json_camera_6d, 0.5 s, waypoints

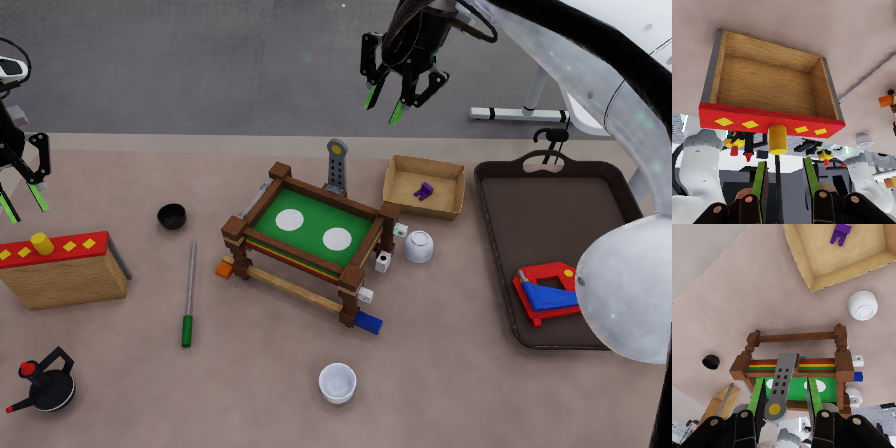R 73 -176 780, -31 71 63, 79 56 -25, 42. L -437 -22 727, 36 90 25, 85 -43 32, 36. Camera 743, 0 -63 -78
{"right": {"position": [0.073, -0.176, 0.780], "rotation": [0.528, -0.421, 0.737, 0.791, 0.559, -0.247], "gripper": 0.042}, "left": {"position": [-0.437, -0.022, 0.727], "rotation": [-0.397, -0.096, 0.913, 0.845, -0.426, 0.323], "gripper": 0.036}}

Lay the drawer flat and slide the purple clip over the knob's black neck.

{"right": {"position": [0.159, -0.143, 0.892], "rotation": [0.688, -0.284, 0.668, 0.668, 0.607, -0.430], "gripper": 0.042}, "left": {"position": [-0.377, -0.010, 0.796], "rotation": [-0.125, -0.029, 0.992, 0.982, -0.145, 0.119], "gripper": 0.036}}
